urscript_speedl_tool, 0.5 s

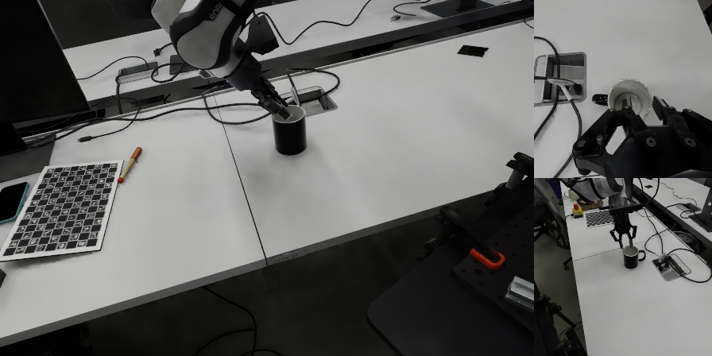R -9 422 698, 58 81 10, 16 1 -99, 39. Camera 542, -8 67 74, 99 12 0

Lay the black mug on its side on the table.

speedl(in_tool([-0.001, 0.001, 0.000, -0.01, 0.00, 0.00]), a=5)
rq_move(140)
